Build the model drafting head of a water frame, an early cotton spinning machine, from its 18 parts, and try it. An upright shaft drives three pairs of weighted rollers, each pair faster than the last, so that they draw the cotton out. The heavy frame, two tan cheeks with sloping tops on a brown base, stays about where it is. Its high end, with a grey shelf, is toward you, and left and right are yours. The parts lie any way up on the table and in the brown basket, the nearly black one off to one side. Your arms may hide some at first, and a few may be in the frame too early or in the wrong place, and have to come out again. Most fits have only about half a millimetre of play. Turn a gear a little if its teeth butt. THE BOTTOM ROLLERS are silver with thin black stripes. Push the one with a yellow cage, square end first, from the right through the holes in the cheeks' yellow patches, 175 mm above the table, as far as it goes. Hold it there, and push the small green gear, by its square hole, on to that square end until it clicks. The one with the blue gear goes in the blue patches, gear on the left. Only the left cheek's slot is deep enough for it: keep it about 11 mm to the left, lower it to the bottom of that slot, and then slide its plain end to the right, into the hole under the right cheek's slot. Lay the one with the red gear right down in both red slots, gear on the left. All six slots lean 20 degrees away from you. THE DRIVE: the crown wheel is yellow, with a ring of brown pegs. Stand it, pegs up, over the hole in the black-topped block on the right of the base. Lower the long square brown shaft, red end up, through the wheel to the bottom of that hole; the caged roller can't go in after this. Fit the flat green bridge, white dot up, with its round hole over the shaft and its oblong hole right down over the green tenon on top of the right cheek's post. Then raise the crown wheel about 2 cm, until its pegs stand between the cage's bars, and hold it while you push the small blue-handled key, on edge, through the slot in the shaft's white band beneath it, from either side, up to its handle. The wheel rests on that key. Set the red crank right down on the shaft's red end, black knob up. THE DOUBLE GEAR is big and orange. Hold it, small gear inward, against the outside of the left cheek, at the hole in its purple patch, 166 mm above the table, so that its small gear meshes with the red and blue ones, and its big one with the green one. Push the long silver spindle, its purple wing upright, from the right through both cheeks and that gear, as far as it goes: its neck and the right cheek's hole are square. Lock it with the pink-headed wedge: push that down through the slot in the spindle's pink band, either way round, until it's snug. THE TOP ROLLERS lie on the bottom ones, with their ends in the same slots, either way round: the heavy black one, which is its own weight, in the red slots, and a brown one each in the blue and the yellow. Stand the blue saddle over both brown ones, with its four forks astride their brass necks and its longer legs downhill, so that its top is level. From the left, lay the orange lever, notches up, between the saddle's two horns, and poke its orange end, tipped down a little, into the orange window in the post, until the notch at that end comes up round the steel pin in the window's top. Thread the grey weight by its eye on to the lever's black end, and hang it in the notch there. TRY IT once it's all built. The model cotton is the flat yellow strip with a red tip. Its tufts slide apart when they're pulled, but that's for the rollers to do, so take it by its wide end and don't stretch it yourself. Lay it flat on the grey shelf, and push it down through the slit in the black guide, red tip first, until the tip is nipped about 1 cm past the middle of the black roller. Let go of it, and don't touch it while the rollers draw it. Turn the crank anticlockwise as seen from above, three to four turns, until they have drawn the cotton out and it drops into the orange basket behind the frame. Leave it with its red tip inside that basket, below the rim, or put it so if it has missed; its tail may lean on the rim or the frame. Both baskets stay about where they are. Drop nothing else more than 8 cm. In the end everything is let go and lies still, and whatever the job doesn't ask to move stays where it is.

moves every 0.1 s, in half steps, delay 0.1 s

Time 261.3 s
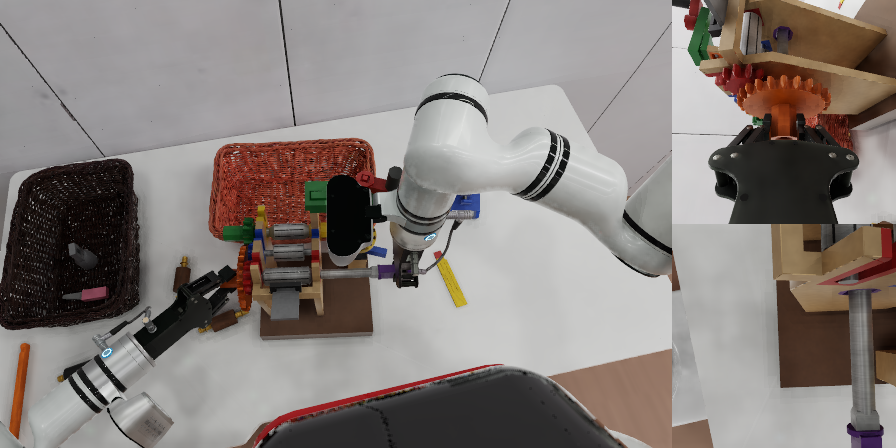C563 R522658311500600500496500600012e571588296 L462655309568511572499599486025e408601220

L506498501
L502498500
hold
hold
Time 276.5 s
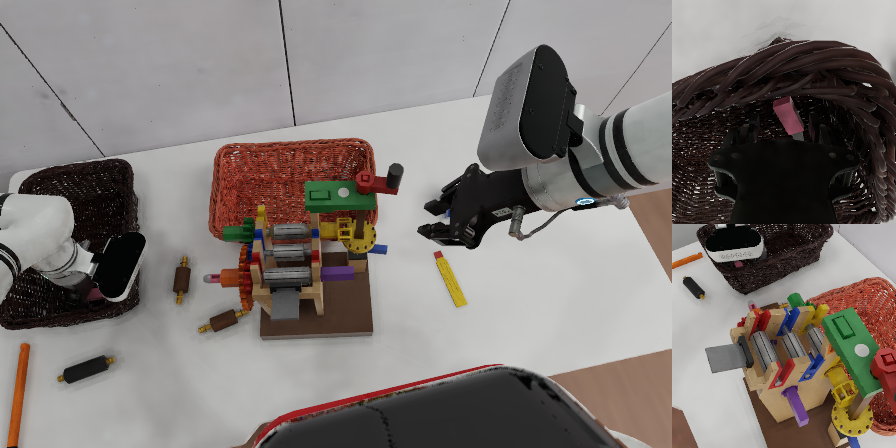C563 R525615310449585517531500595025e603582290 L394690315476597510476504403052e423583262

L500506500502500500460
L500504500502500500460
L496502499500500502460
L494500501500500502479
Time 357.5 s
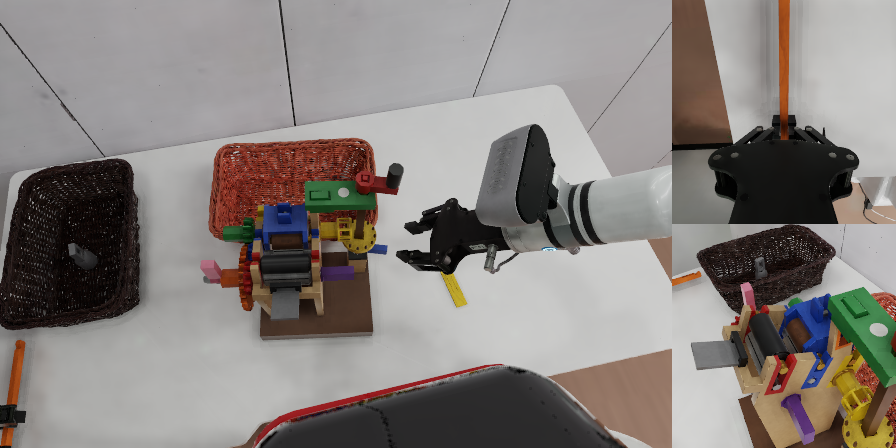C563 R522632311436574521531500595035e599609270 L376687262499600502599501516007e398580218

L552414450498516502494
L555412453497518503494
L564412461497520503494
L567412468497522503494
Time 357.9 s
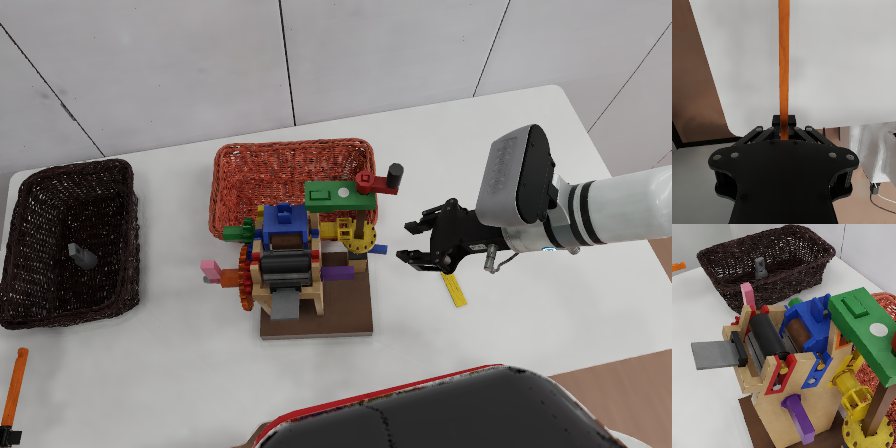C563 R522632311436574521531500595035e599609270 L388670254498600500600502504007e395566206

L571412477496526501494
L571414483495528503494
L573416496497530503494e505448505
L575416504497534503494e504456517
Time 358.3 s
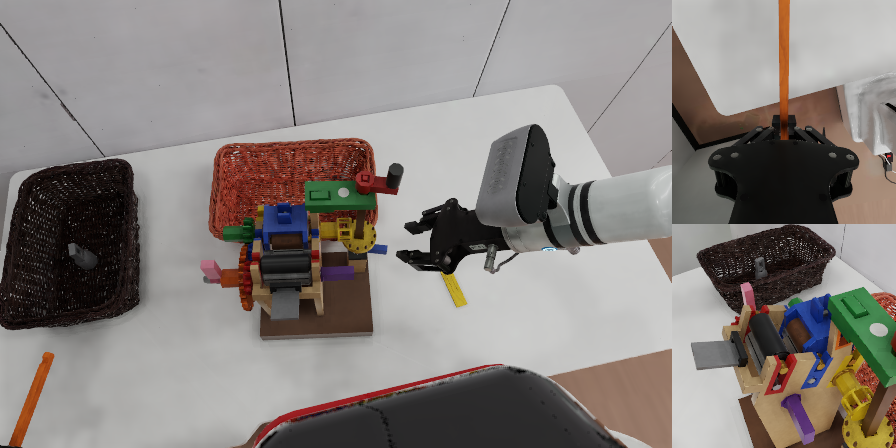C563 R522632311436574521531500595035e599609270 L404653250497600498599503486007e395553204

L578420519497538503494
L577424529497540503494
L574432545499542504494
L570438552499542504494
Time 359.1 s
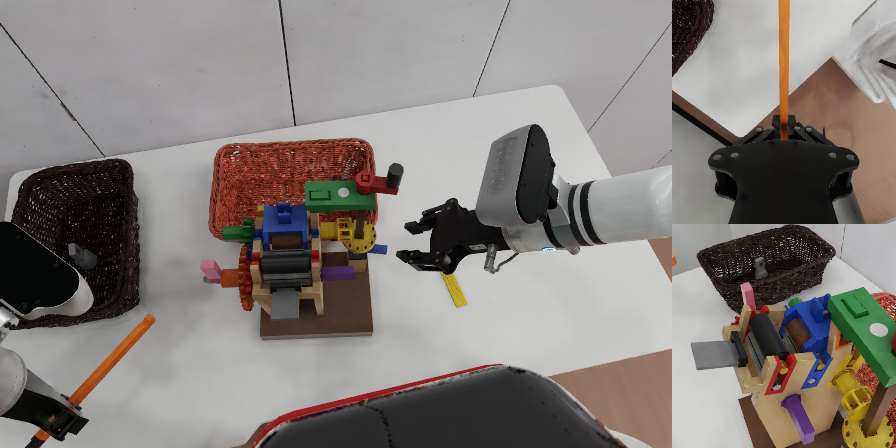C563 R522632311436574521531500595035e599609270 L429630264491600497580505441007e398548231

L545476555498532502494e530516585
L544478551500528500494
L540482552498526500494
L538484558498530502494
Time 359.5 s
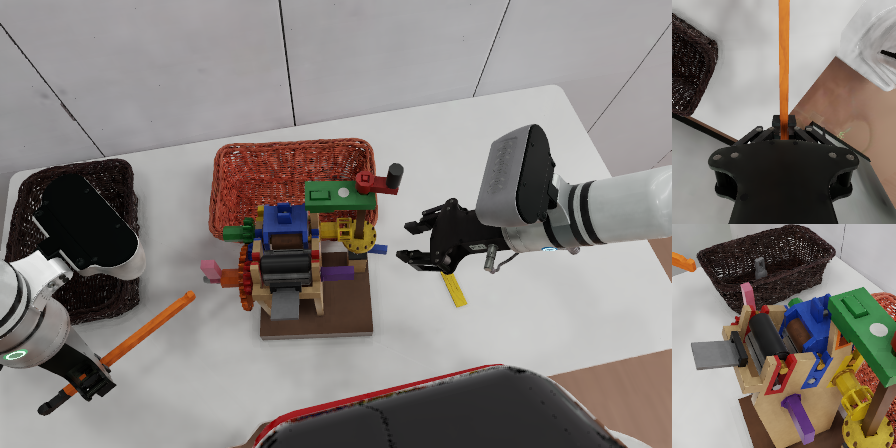C563 R522632311436574521531500595035e599609270 L436627273490599496568504426007e404550245

L537484555500526502494
L537486555498526502494
L536488561498528502494
L535490557500526502494
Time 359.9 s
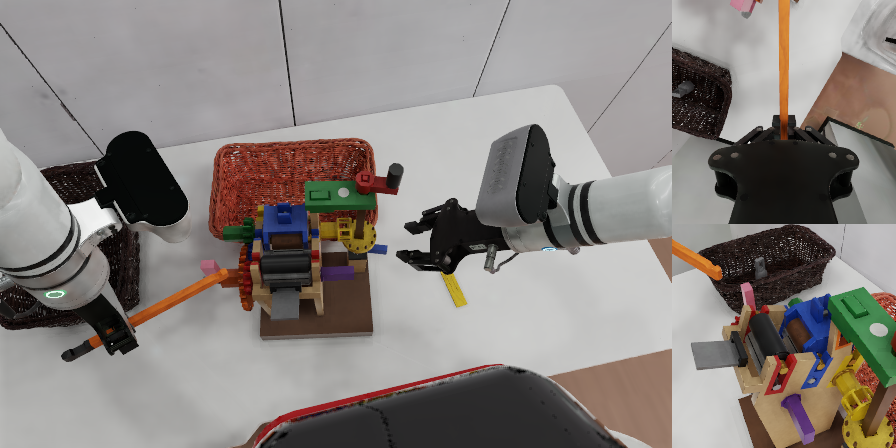C563 R522632311436574521531500595035e599609270 L443624285488599497552504415007e412550256

L532492558498526502494
L533492565498528502494
L534492561500524502494
L532494558498524502494
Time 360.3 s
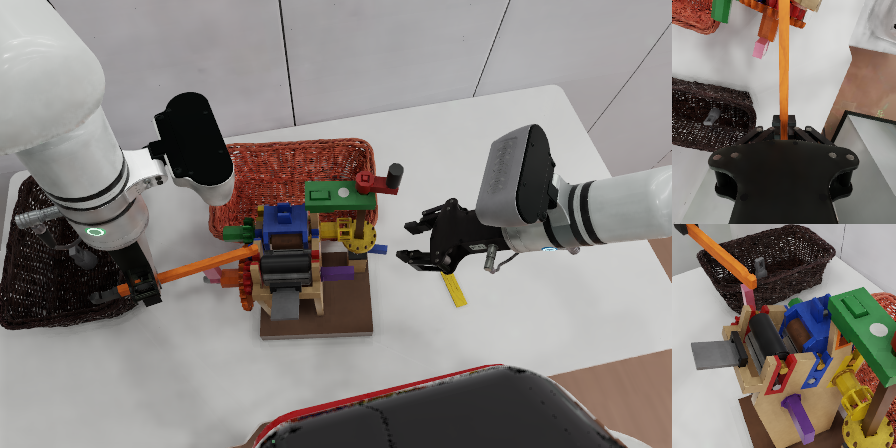C563 R522632311436574521531500595035e599609270 L448623297486599498535503407007e422550265

L531496564498526502494
L529498564498524502494
L528500557500522502494
L524500550500518502494
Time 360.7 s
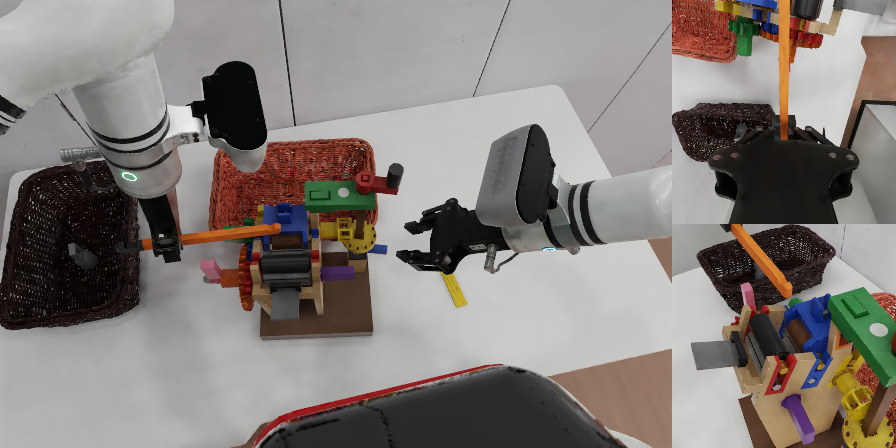C563 R522632311436574521531500595035e599609270 L452622309484599499519502402007e433550271

L521500544500516502494
L514500528500508500494
L514502521500506500494
L509502523500508500494
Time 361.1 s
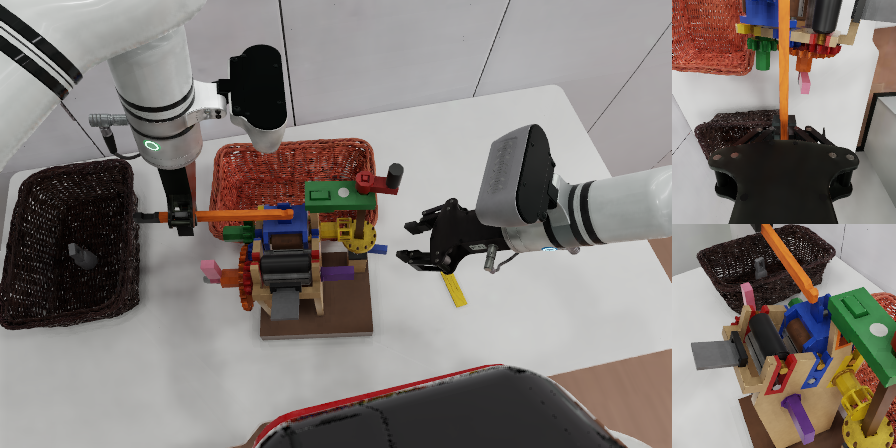C563 R522632311436574521531500595035e599609270 L455623316483599499511501401007e440550274

L512502521500508500494
L508502518
L509502516500504500494
L507500516500506500494
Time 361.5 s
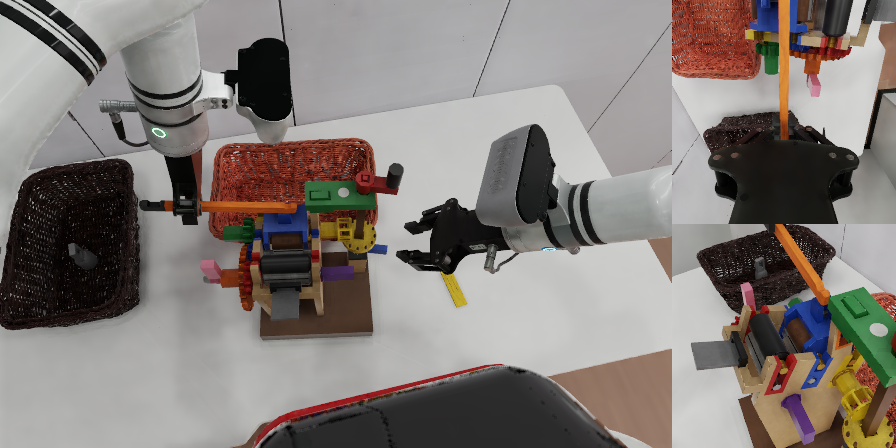C563 R522632311436574521531500595035e599609270 L456623320483599500507501400007e445550275

L509500514500506500494
L507502514
L507502508
L505500503
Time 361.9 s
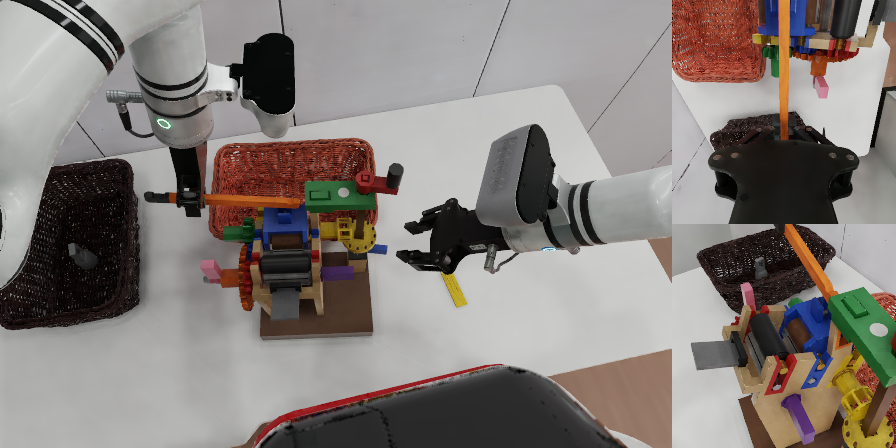C563 R522632311436574521531500595035e599609270 L456624322483599500505501400007e448550275

L504498501
L504498501
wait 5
L498510500
L496518499498500500494
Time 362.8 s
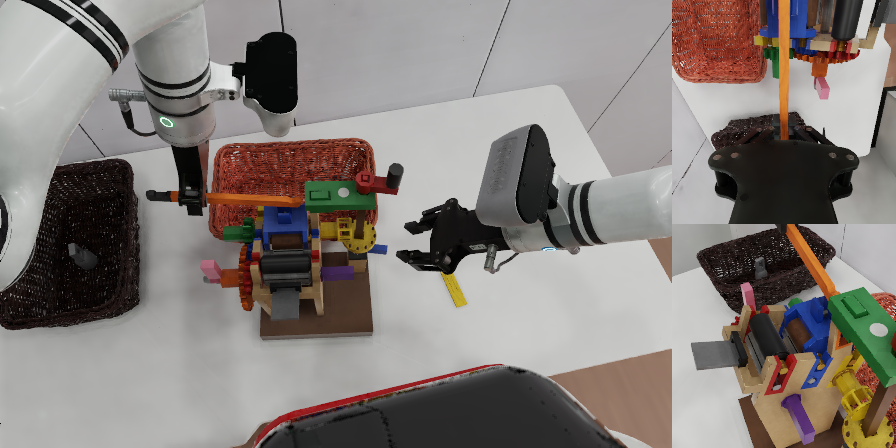C563 R522632311436574521531500595035e599609270 L457624322483599500504501400007e449550276

L496520499
L500518500
L502516498
L500516498
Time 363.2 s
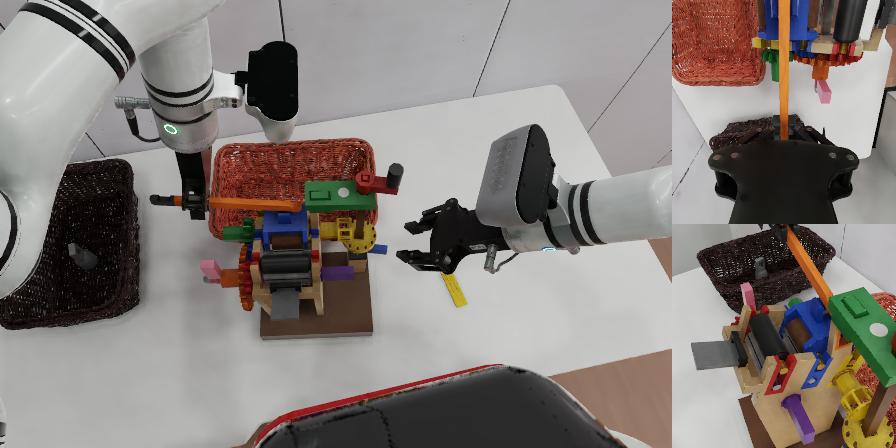C563 R522632311436574521531500595035e599609270 L457627322483599499504500400007e449552276

L500514500
L502512500
L504512499
L504512499
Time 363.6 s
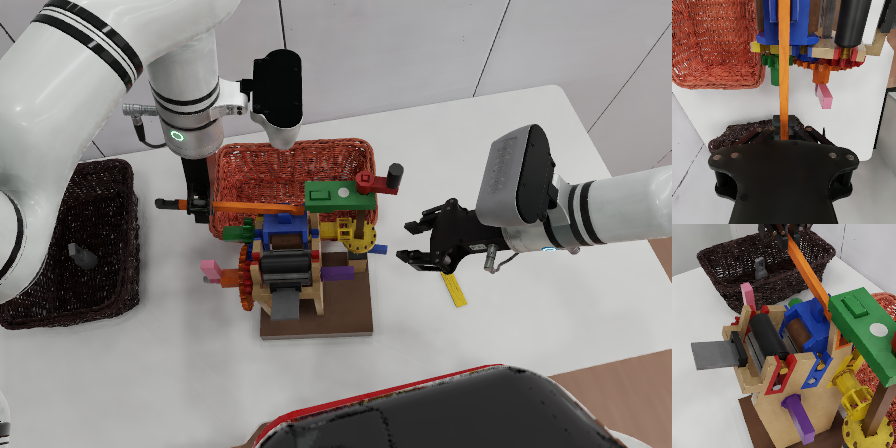C563 R522632311436574521531500595035e599609270 L458629322483599499504500400007e449553276

L502508500
L500504500
hold
hold
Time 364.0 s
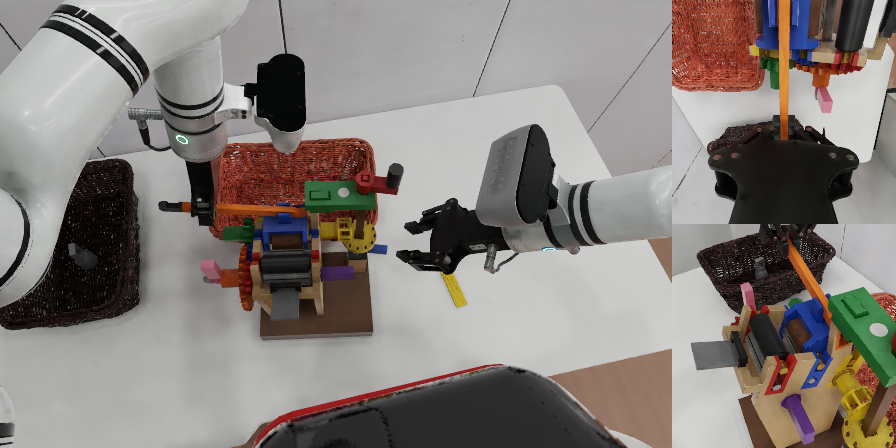C563 R522632311436574521531500595035e599609270 L458630322483599499504500400007e449553276

hold
L502502500500500500506
L506502501
L508502502
L510500502
L512500501
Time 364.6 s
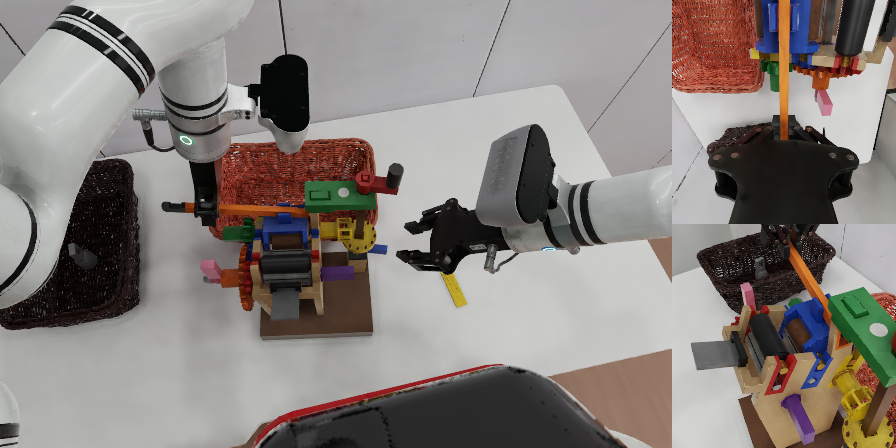C563 R522632311436574521531500595035e599609270 L459630322483599499505500400008e450554276

L514502501
L514502501
L514502501
L516502501
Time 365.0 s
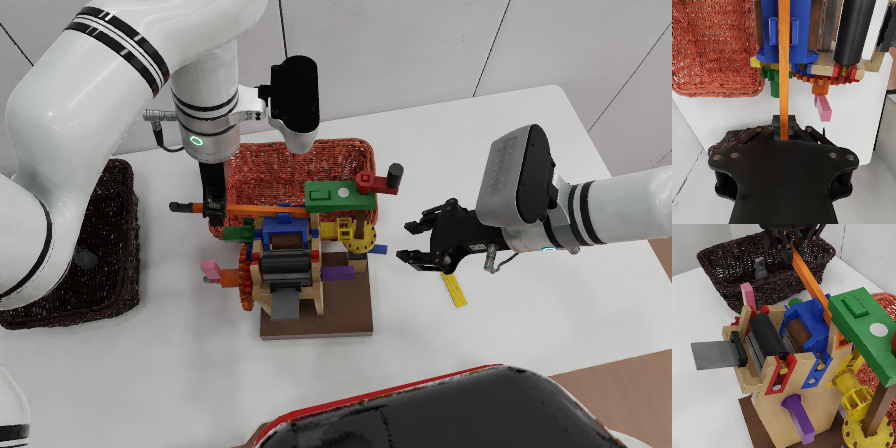C563 R522632311436574521531500595035e599609270 L462631322483599499505500400008e452554277

L516502501
L510500500
hold
hold
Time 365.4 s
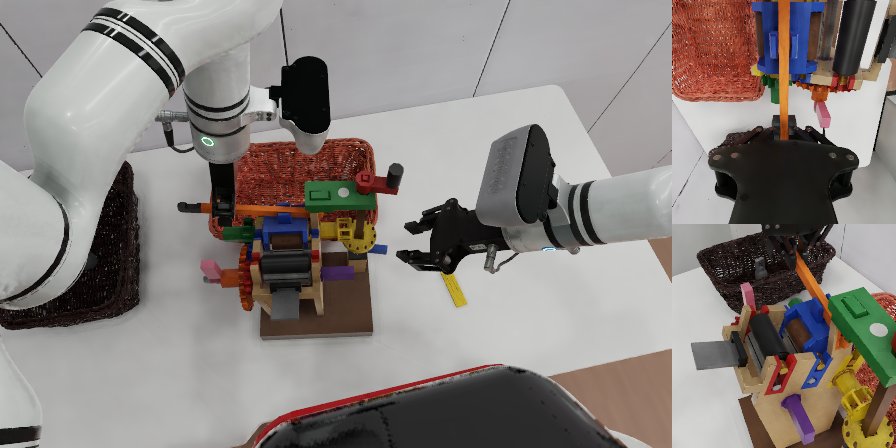C563 R522632311436574521531500595035e599609270 L464631322483599499504500400008e454554277

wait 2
L500504500499500496500
L500508500498500489500
L498512500499498485500
L496512499499498485500
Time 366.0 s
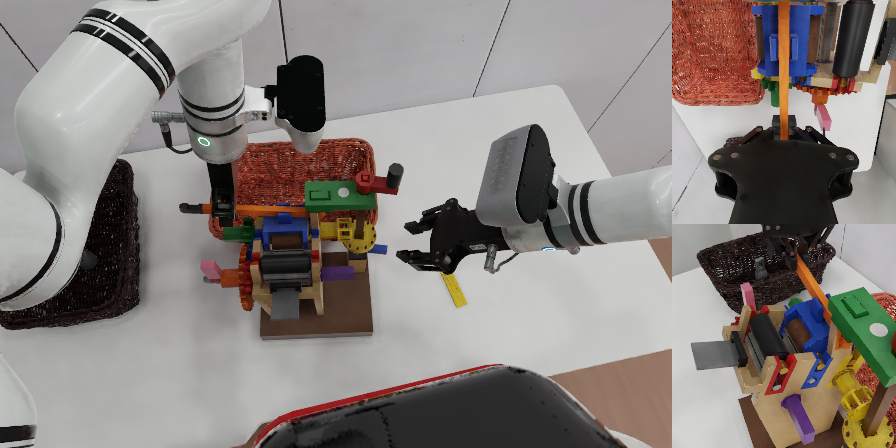C563 R522632311436574521531500595035e599609270 L464632322487599499504499400008e452554277

L496514499500498484500
L498516500500498480500
L498510500501498486500
L498506500
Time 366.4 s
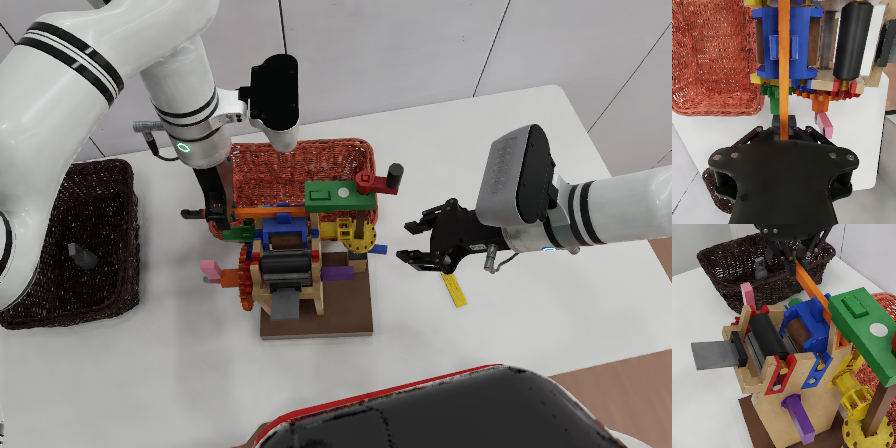C563 R522632311436574521531500595035e599609270 L464634322499600499505499400007e445556276

hold
hold
hold
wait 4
L500502500500500500514
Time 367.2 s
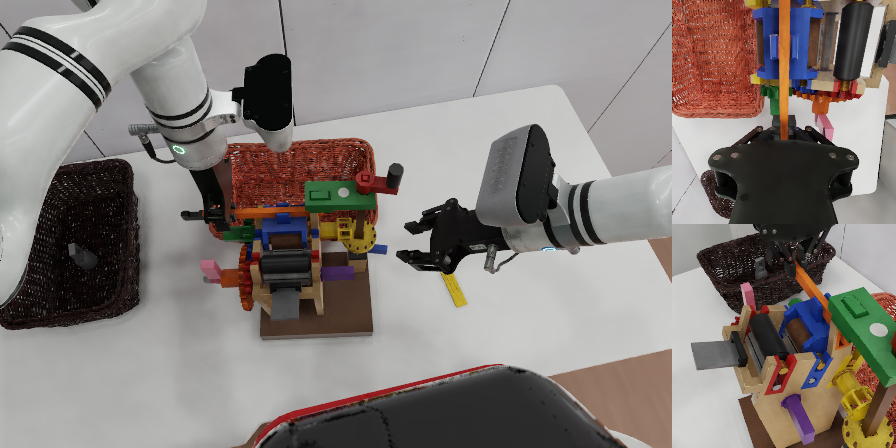C563 R522632311436574521531500595035e599609270 L464635322500600499505499400007e443557275

L500502500500500500514
L500500500500500500510
hold
hold
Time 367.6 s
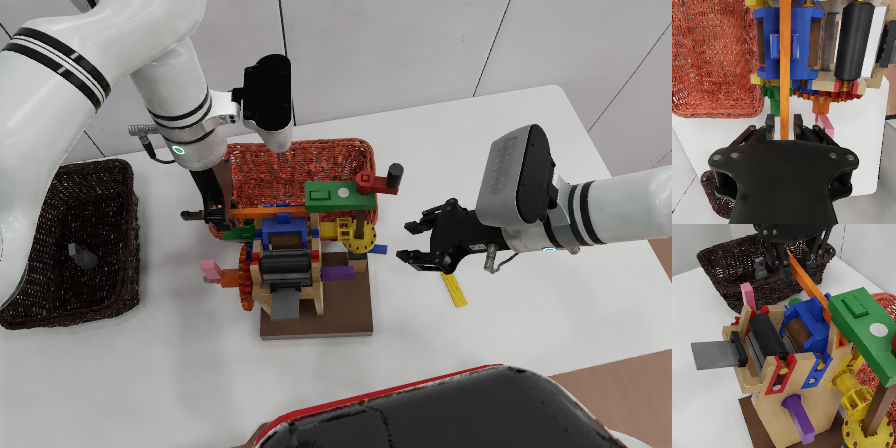C563 R522632311436574521531500595035e599609270 L464635322500600499505499400020e443556275

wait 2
L500480500
L500460500
L502446502
L501446504
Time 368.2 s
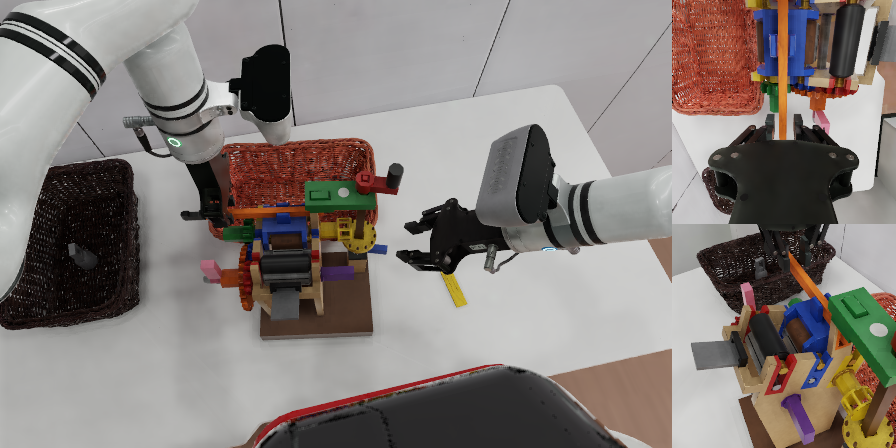C563 R522632311436574521531500595035e599609270 L464629322500600499505499400020e444554275

L501466504
L502486502
hold
hold
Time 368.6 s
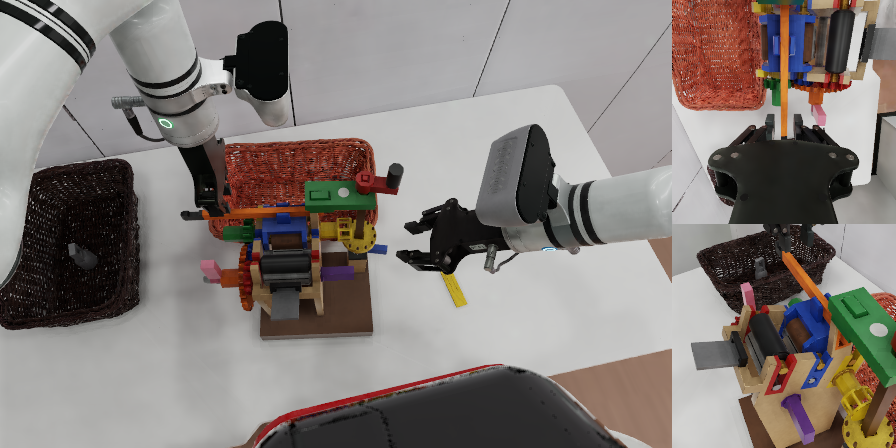C563 R522632311436574521531500595035e599609270 L464625322500600499505499400020e445551275

hold
L475494484503510505525
L450492468506520511525
L438494464508520512517
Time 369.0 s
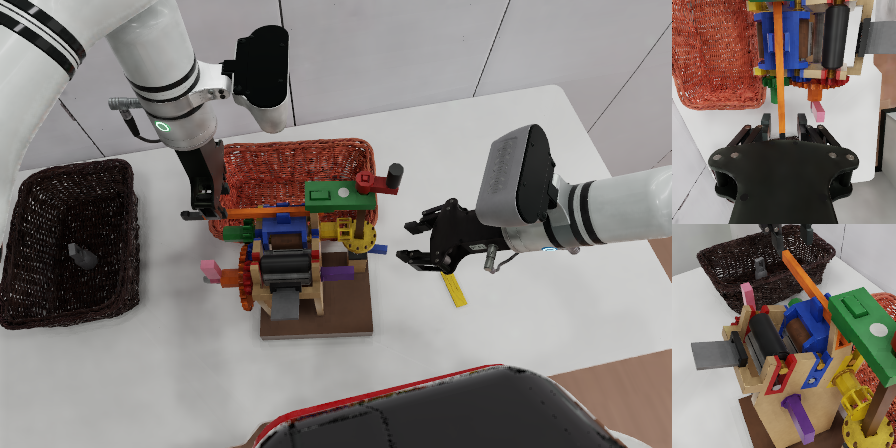C563 R522632311436574521531500595035e599609270 L460624319496600501497501400042e439551273

L435502469510520512500
L430508472511524515500
L445508482508518512500
L446514484508518512500
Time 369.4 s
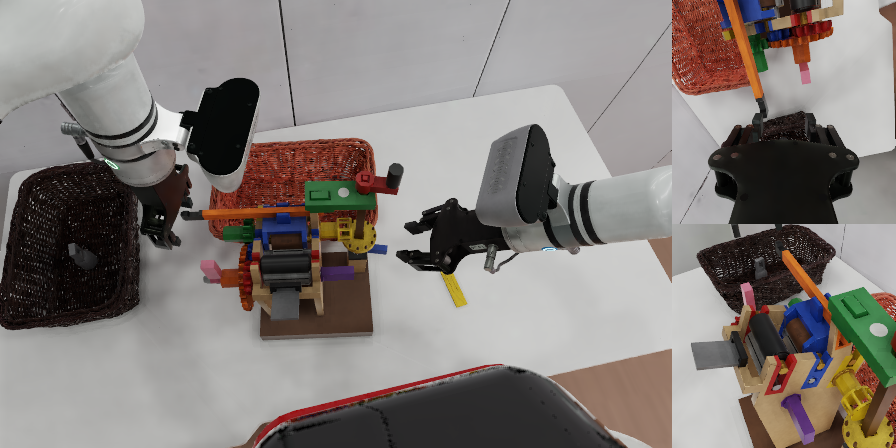C563 R522632311436574521531500595035e599609270 L450625314489599508483506402045e426551268

L438522484511524515500
L448520484508518512500
L447524488508518512500
L442530493512524513500
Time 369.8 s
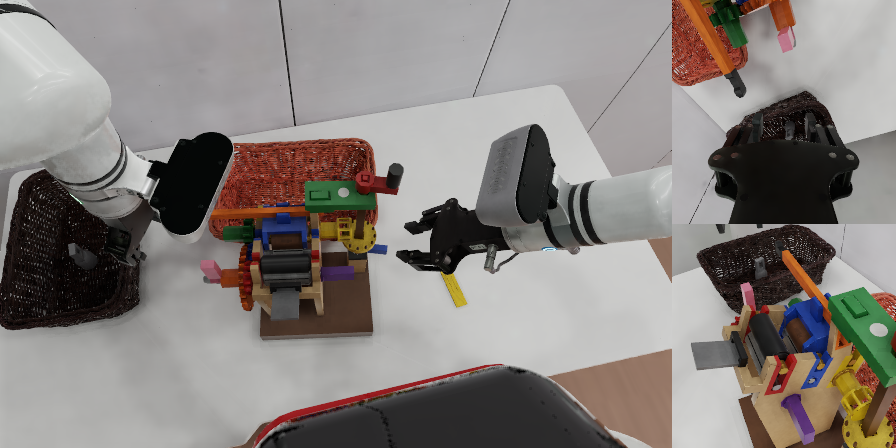C563 R522632311436574521531500595035e599609270 L439628312482597518466511406045e416553261

L449526489506516511500
L452530494506516511500
L449538499512524513500
L452534494508518512500
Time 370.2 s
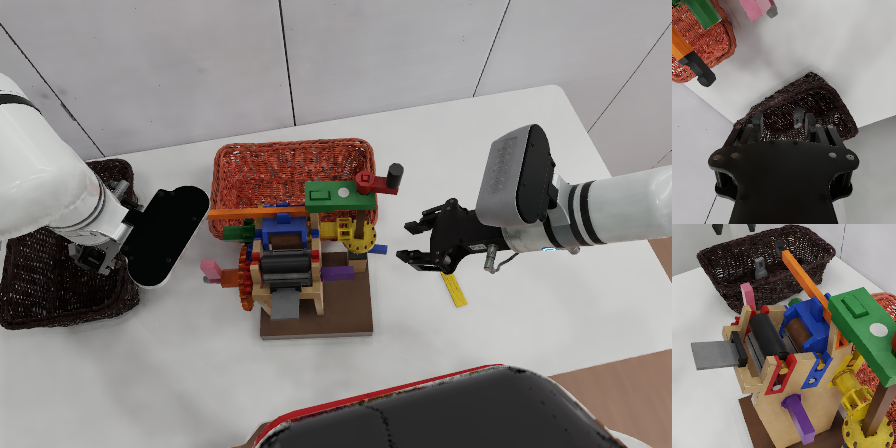C563 R522632311436574521531500595035e599609270 L429635311477593527451513414045e409555254

L454536496506518511500
L452542506510524512500
L453540498508518512500
L457542501508516510500
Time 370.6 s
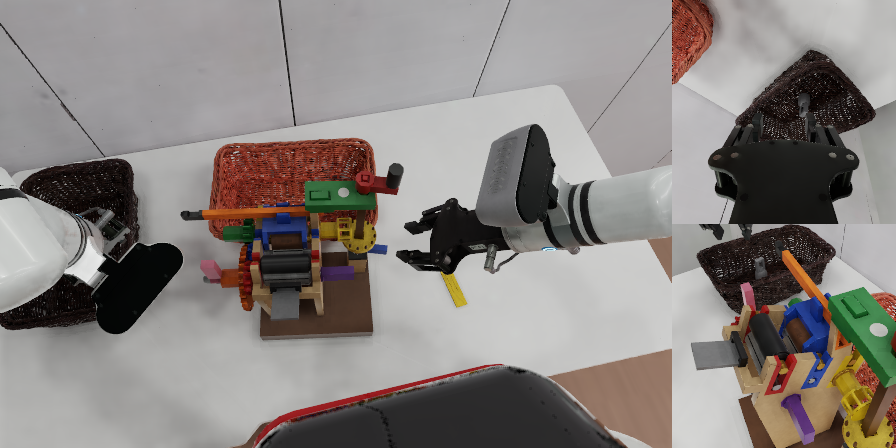C563 R522632311436574521531500595035e599609270 L420642311473590536439513422045e404559247

L456548507510522512500
L457546501506518511500
L458548503506518511500
L457552511510522512500
